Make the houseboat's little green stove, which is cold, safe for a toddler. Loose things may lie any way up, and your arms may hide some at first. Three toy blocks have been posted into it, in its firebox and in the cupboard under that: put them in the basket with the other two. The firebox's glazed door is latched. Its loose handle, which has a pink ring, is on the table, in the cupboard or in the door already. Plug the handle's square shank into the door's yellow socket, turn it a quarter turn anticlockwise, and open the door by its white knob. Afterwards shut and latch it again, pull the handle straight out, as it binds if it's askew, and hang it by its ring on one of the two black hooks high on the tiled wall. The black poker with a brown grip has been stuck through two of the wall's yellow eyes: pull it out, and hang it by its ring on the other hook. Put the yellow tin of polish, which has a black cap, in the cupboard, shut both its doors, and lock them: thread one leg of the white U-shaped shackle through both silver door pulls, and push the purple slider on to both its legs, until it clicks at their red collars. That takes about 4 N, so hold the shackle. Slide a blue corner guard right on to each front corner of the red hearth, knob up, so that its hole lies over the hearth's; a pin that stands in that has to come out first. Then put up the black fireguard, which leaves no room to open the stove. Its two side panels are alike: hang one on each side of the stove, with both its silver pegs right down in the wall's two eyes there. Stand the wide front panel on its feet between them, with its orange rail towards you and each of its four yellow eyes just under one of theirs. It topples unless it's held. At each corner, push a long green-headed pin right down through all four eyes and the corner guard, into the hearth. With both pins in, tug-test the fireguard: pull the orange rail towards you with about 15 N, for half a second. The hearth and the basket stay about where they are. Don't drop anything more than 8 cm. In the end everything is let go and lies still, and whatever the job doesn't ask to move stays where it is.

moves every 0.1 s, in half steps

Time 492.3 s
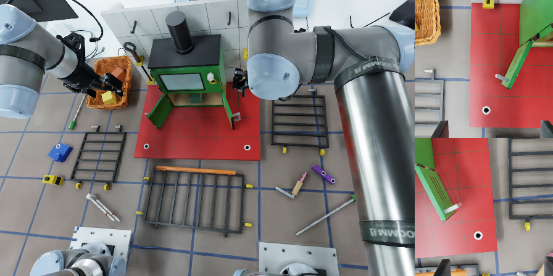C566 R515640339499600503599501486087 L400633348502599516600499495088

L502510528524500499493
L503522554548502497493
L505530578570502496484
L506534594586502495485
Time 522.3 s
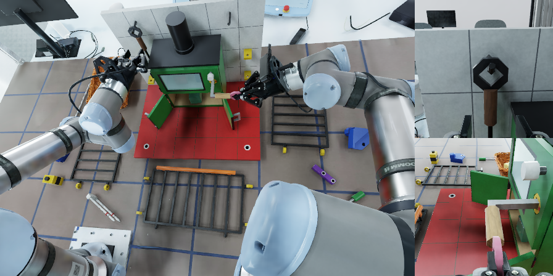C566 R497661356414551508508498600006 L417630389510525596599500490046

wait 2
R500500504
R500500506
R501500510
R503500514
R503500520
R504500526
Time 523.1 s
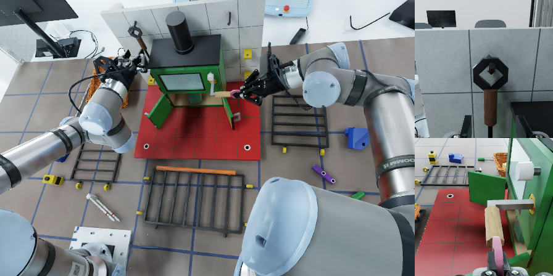C566 R497661357414551508508498600006 L417630389510525596599500490046

R501500524
R501500522
R501498514498500494493
R500494508497500490493
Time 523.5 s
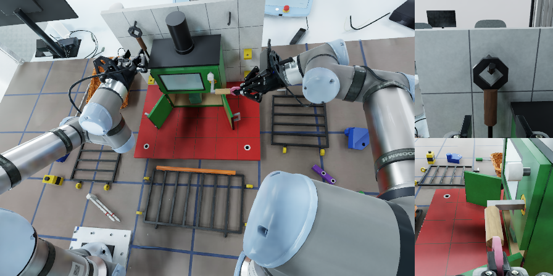C566 R497661360415551508508498600006 L417630389510525596599500490046

R500488504497500478493
R502482502496500470493
R500470500497500458493
R498462500497500448493
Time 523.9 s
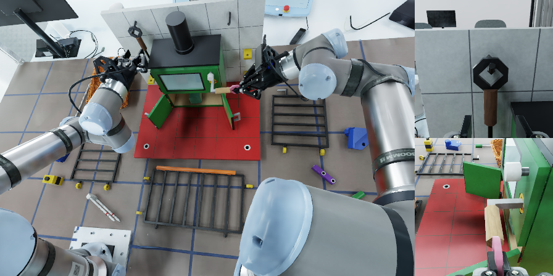C566 R497659361421561507508499600006 L417630389510525596599500490046

R494456500496500440493
R490452501496500434493
R486450501496500430493
R482450501496500430493
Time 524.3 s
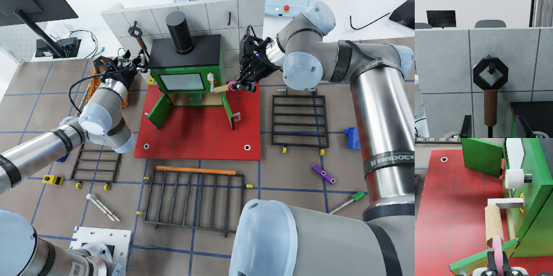C566 R496654361440580505507499600006 L417630389510525596599500490046

R478450501496500430493
R476452500496500430493
R472454500496500430493
R470460500496500432493
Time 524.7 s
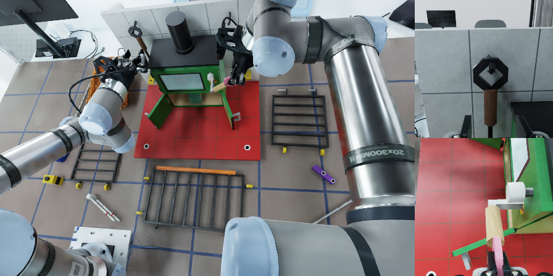C566 R494648361466594503507499600006 L417630389510525596599500490046

R468464500496500432493
R466466500496500432493
R462468502496500430493
R460470502496500430493
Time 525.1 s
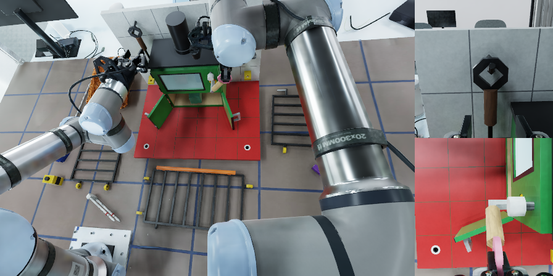C566 R490644361494600501507499600006 L417630389510525596599500490046

R458474503496500430493
R456478503496500432493
R456482503496500434493
R456484501496500434493
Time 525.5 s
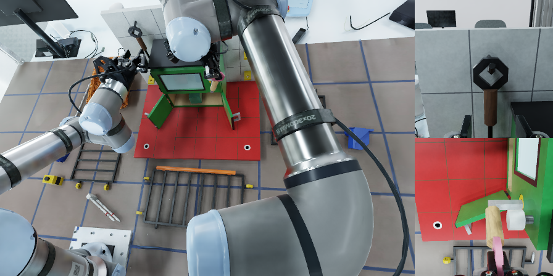C566 R485641362523597499507499600006 L417630389510525596599500490046

R458488501496498436493
R458492503496498438493
R462494502497498444493
R464498502495500450493
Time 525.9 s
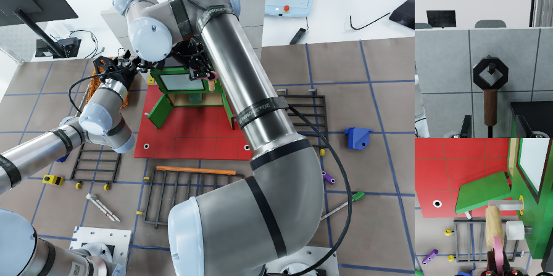C566 R480639362547588498507499600006 L417630389510525596599500490046

R472500502496500460493
R478500501498500468493
R484502499499500478493
R490502499499500486493
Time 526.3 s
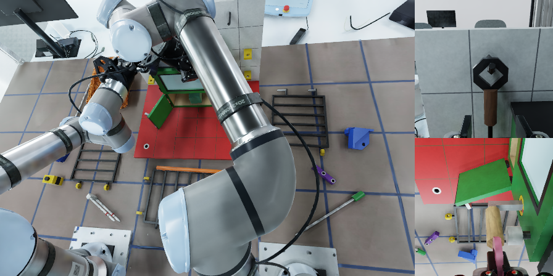C566 R477639362559581497507499600006 L417630389510525596599500490046

R504502498500500506493
R516502497501500522493
R516502499501500524493
R516502499499500520493
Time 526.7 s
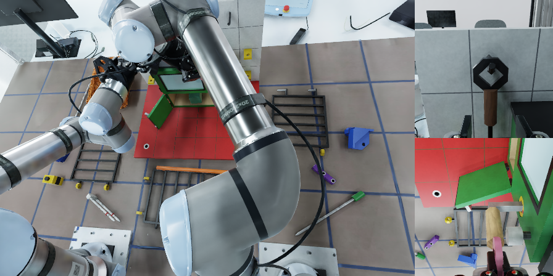C566 R478639362555584497507499600006 L417630389510525596599500490046

R512500499499500512493
R508500500
R504500500
R504500498
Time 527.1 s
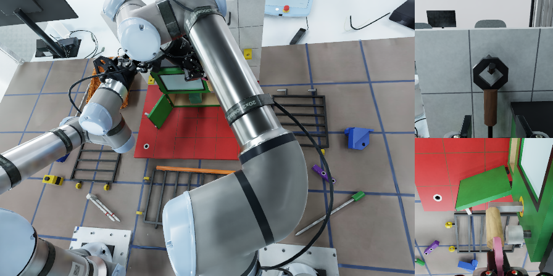C566 R478639362551586497507499600006 L417630389510525596599500490046

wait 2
L482500471
L462500444
L434498404
L412498373
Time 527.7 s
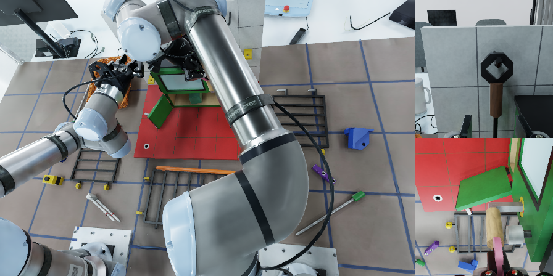C566 R478639362551586497507499600006 L413631384510526596599500490046

L408498368
L410500367
L434500402
L458500435
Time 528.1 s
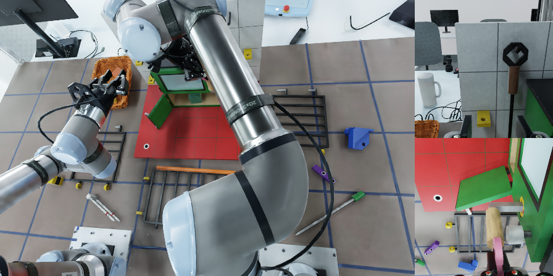C566 R478639362551586497507499600006 L402630369510526596599500490046

L478500463
L489500481
L493498490
L498498494
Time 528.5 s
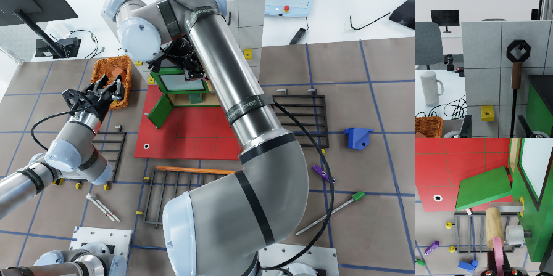C566 R478639362551586497507499600006 L400631366510526596599500490046

hold
hold
hold
R504500500500500498528
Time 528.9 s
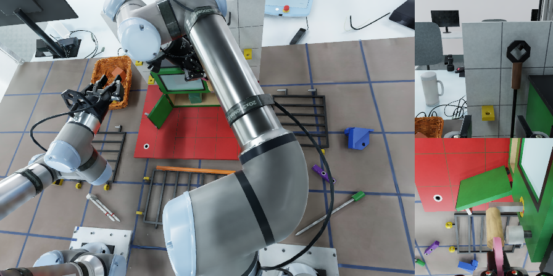C566 R478639362551586497507499600006 L400630365510525596599500490046

R502500500500500498528
R502500500500500498528
R502498500500500500528
R488476499500498500517
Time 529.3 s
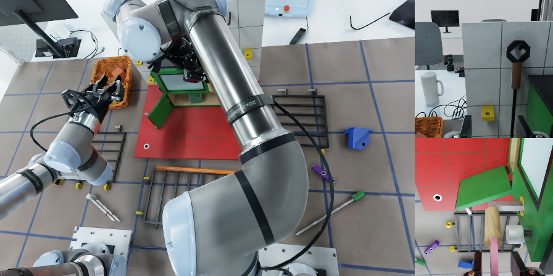C566 R478639362551586497507499600032 L400630365510525596599500490046

R474454500
R454420501
R436392502
R446408501
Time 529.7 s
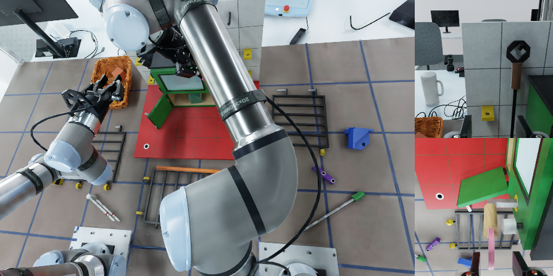C566 R474631362551586498506499600034 L400630365510525596599500490046

R460434499
R478464497
R490484497
R496492498
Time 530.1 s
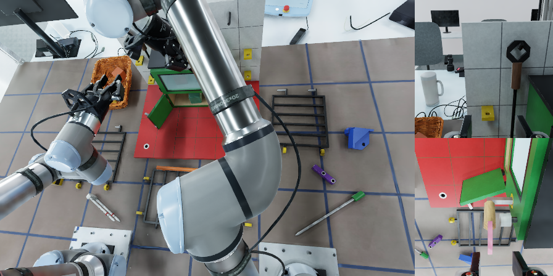C566 R470625362551586498506499600034 L400630365510525596599500490046

hold
hold
hold
hold
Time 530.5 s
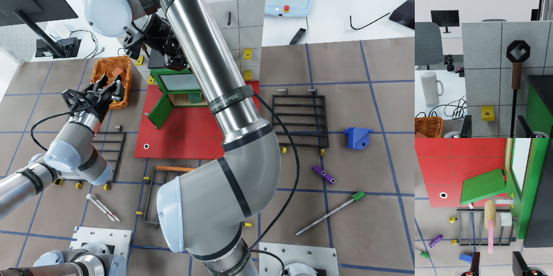C566 R470624362551586498506499600034 L400630365510525596599500490046

hold
R504504504494476506500 L460500502
R508506507487452513500 L422500505
R515504511481428521500 L370500508
R519502513478414525500 L332500510
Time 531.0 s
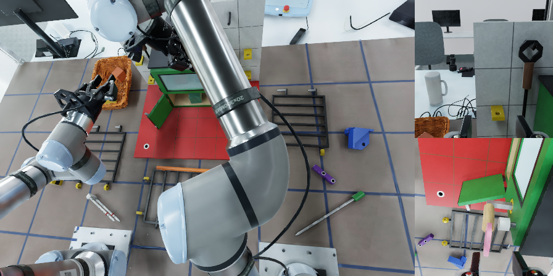C566 R470625363547588501489504599034 L392630366510525596599500490046

R521504515476404528500 L304500512
R521504515476400530500 L290500513
R521504515476398530500 L282500512
R521504515476398530500 L278500512
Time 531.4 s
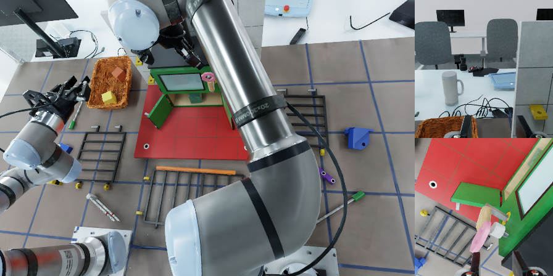C566 R473626365534594508450511586034 L367631368510526596599500490046

R521504515474396530500 L292500509
R521502513474396530500 L308498508
R519502513474396530500 L360498507
R519502513474396532500 L408498504
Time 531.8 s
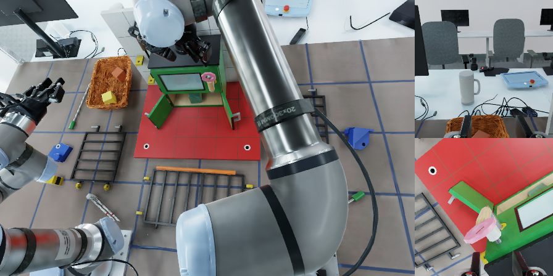C566 R475627367518598508417511555034 L345631369510525596599500490046

R519502513476398532500 L450498501
R521502513476398532500 L476500501
R517500509481422523500 L488500501
R512498507489446517500 L494500500
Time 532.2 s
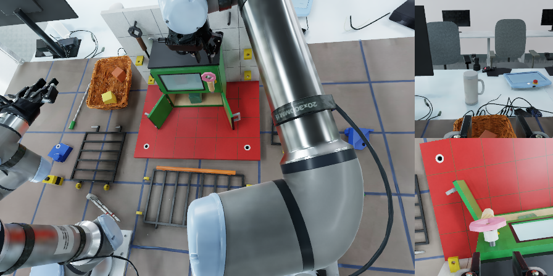C566 R477627368504600502402503517034 L340630370510525596599500490046

R506500506493470510500
R504500504496486504500
R502500502498494502500
hold
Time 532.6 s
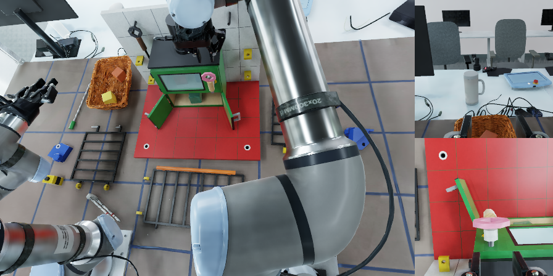C566 R477627368500600500400500508034 L340630370510525596599500490046

hold
hold
R502536500
R502570500
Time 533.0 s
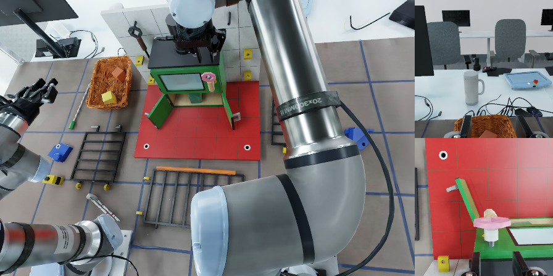C566 R478629368500600500400500507034 L340630370510525596599500490046

R502600500500498500500
R502614500
R502610498
R500600498
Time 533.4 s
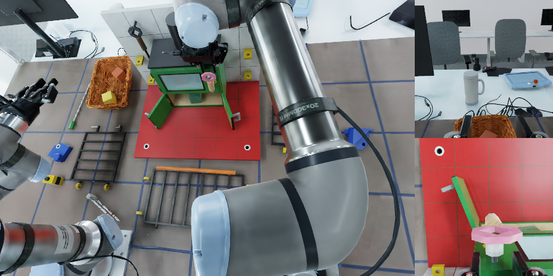C566 R478642369500600499400500506034 L340630370510525596599500490046

R500572498
R500550498
R500528498
R500514498
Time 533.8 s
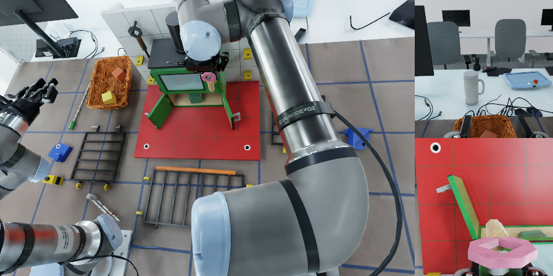C566 R478649369500600499400500506034 L340630370510525596599500490046

R500506498
hold
hold
hold
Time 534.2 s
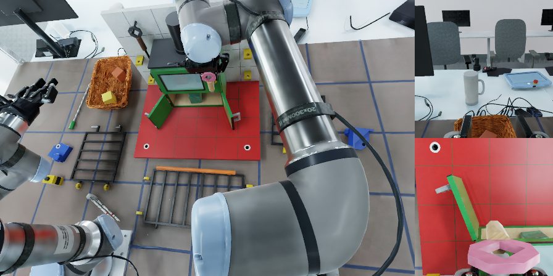C566 R478650368500600500400500506034 L340630370510525596599500490046

hold
hold
R500498500500500500466
R500498500500500500466
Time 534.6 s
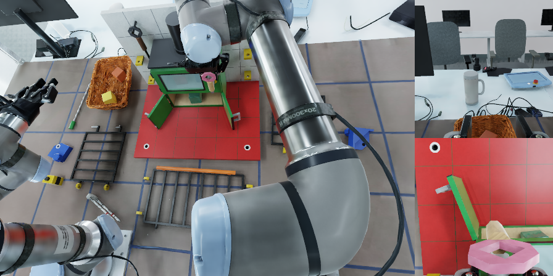C566 R478650368500600500400500506034 L340630370510525596599500490046

R500498500500500500466
hold
R500498500500500500479
R500500500500500500479
R500500502500500500479
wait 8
R500498494500504500490
R497500486500508500490
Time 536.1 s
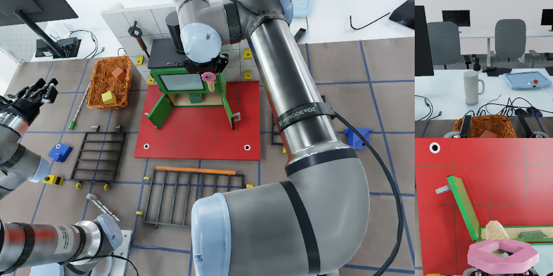C566 R478650368500600500400500507021 L340630370510525596599500490046

R494500470500516500490
R489500455500524500490
R482500437500534500490
R477500421500542500490
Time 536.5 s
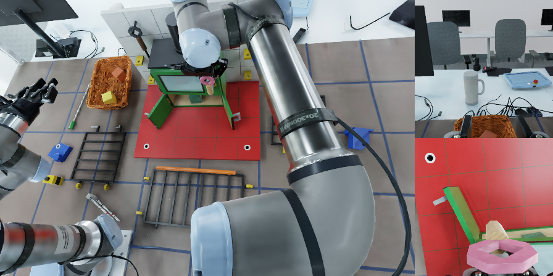C566 R477650364500600500401500516021 L340630370510525596599500490046

R466500408500550500490
R458500398500556500490
R447500395500560502490
R439500394500562502490
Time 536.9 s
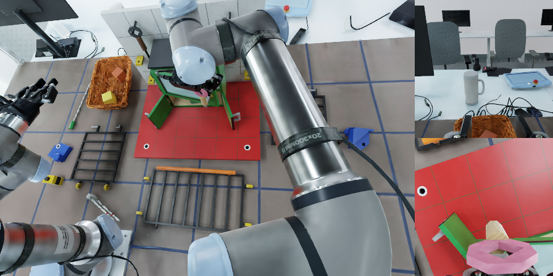C566 R473650353500600500407501538021 L340630370510525596599500490046

R431498396500564502490
R424498401500564502490
R416498405500564502490
R410498411502564500490
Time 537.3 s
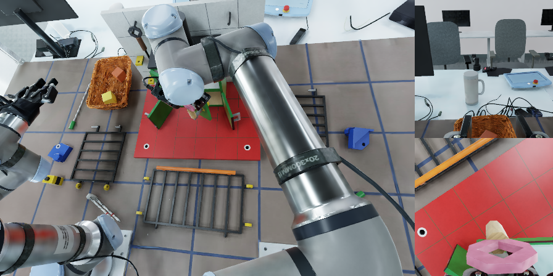C566 R464650341500600499421501561021 L340630370510525596599500490046

R405498418502564500490
R399498424502564500490
R396498432502564502490
R392498439502564502490
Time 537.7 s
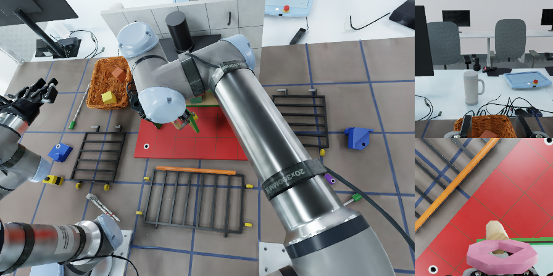C566 R453650331501600500440501580021 L340630370510525596599500490046

R388498447502566502490
R385498455502566502490
R381498463500566500490
R380500471500566500490
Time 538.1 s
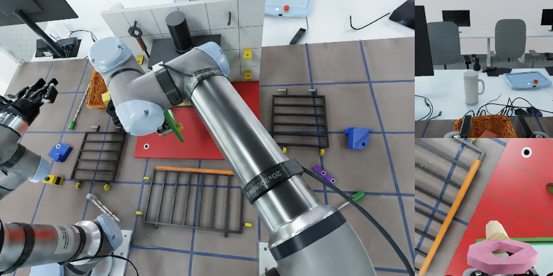C566 R439650326500600500464500593021 L340630370510525596599500490046

R378500480500564500490
R379500488500564500490
R379500496502564500490
R380500504502564500490
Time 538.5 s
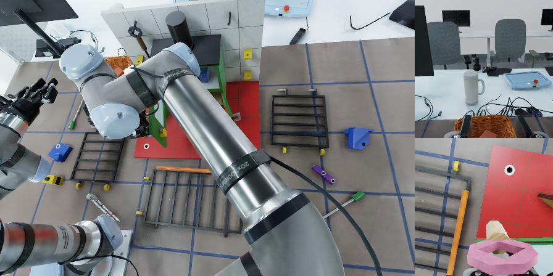C566 R424650324500600500491500600021 L340630370510525596599500490046

R386500511502562500490
R395500517500558500490
R413500515500548500490
R431500516500538500490
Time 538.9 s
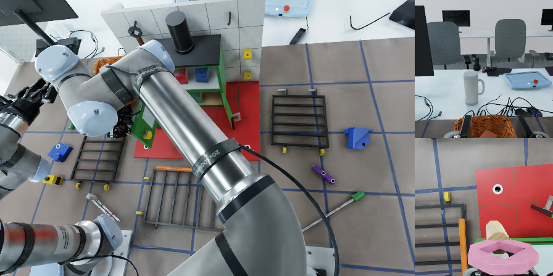C566 R412650325500600500515500599021 L340630370510525596599500490046

R455500511500526500490
R472500506500516500490
R486500503500508500490
R494500500
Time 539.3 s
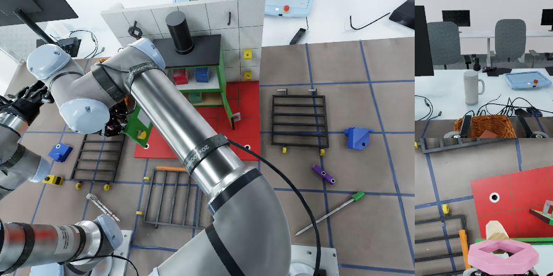C566 R407650327500600500523500597021 L340630370510525596599500490046

hold
hold
R500500498500500500517
R500500498500500500517
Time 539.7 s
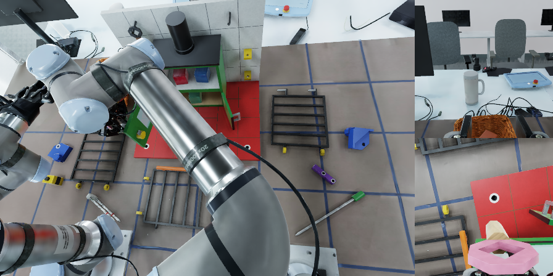C566 R407650327500600500524500597021 L340630370510525596599500490046

R500498498500500500517
R500498498500500500517
R502472498500500500512
R502446500
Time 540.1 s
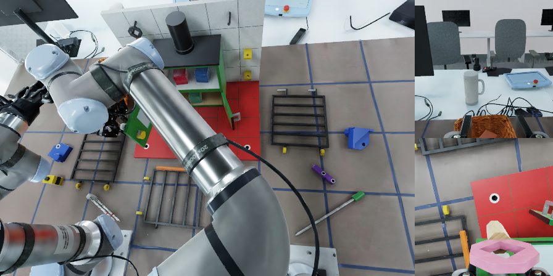C566 R407649326500600500524500597038 L340630370510525596599500490046

R502406500
R502374500
R502394500
R502428500
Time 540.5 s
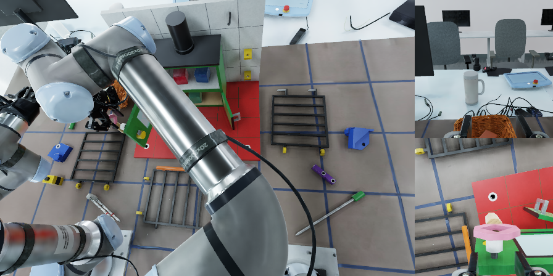C566 R407636326500600501524499597038 L340630370510525596599500490046

R500460500
R500482500
R500494500
hold
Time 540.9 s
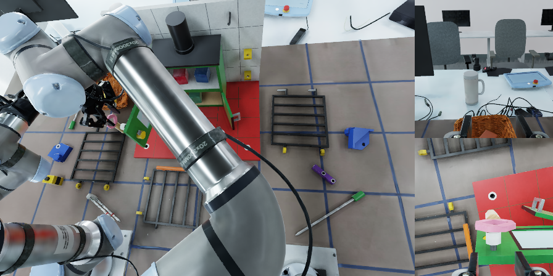C566 R407632326500600501524500597038 L340630370510525596599500490046

hold
R500504502
R500504502
hold
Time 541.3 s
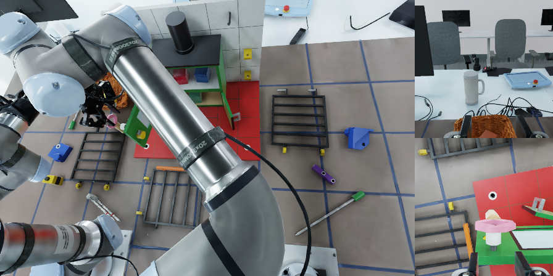C566 R407632326500600500524500597038 L340630370510525596599500490046

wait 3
R530478498 L528474498
R562454496 L554448495498502500500
R604420492 L596416490496504500507
R637392487 L627392486494506500507
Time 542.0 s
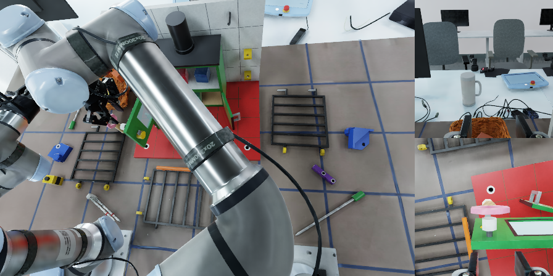C566 R413628326500600500524500597038 L346625369511526596599500489046

R661376486 L657386482492508500512
R673368485 L675384479492508502511
R681362485 L693400476492508502509
R683360483 L703414473492510502509
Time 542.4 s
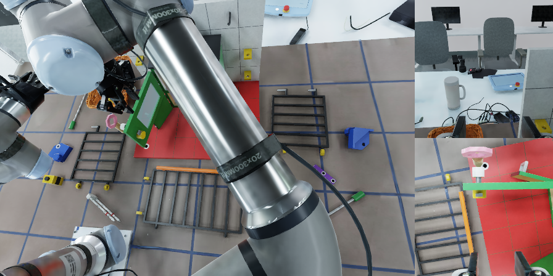C566 R434613325500600500524500597038 L366612367514530595599500486058

R685360482 L711442473492510502508
R685358482 L717466470490510503508
R671368483 L717500472490510503509
R657378484 L717526472490510501508
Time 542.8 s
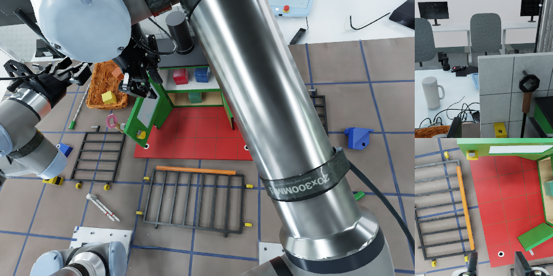C566 R455597324500600500524500597038 L391608364517533593598500482066

R613410487 L711558473490510501507
R573440489 L705582475492508500507
R540464492 L695604476492508502500
R520480493 L687620476492508502500
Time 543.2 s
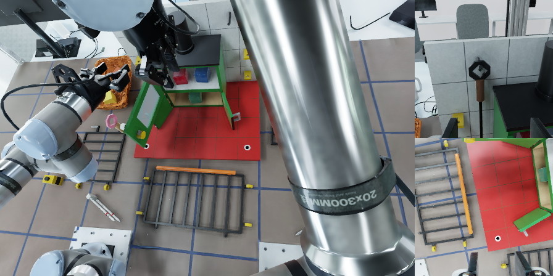C566 R466588323500600500524500597038 L416617362521537591598500478072

R510488495 L677636477494508502500
R506492496 L669648477494508502500
R502494496 L659658480494508500500
R500496498 L651666481494506500500
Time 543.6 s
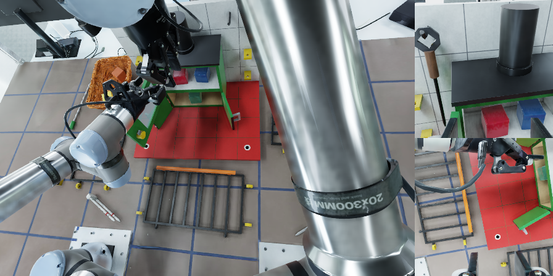C566 R467587323500600500524500597038 L437634359523540589597500475072

L635658482494506500500
L619648485494504500500
L585608489
L554572493
